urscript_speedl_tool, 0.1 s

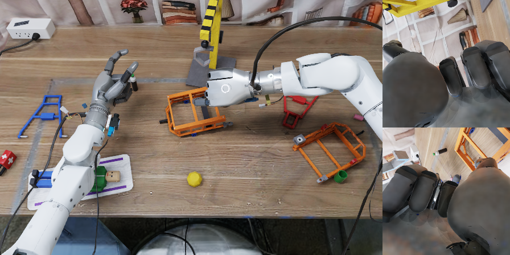R 50 717 516, -24 84 49, 96 28 -1, 34, tips -35 -147 228, -32 -190 229, -10 -145 132, 11 -149 125, 27 -153 115. L -160 689 625, 82 -28 50, -36 43 83, 94, tips -43 114 236, -45 224 234, -4 146 139, 19 148 135, 33 153 123. Camera 879, 0 86 52, 100 0 0

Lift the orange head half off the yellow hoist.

speedl(in_tool([-0.044, -0.034, 0.130, -0.35, 0.47, -0.71]), a=5) # right
rq_move(164) # right
set_thumb([0.000, 0.000, 0.000]) # right
set_index([0.000, 0.000, 0.000]) # right
set_middle([0.000, 0.000, 0.000]) # right
set_ring([0.000, 0.000, 0.000]) # right
set_little([0.000, 0.000, 0.000]) # right
speedl(in_tool([0.000, 0.000, 0.000, 0.00, 0.00, 0.00]), a=5) # left
rq_move(0) # left
set_thumb([0.000, 0.000, 0.000]) # left
set_index([0.000, 0.000, 0.000]) # left
set_middle([0.000, 0.000, 0.000]) # left
set_ring([0.000, 0.000, 0.000]) # left
set_little([0.000, 0.000, 0.000]) # left
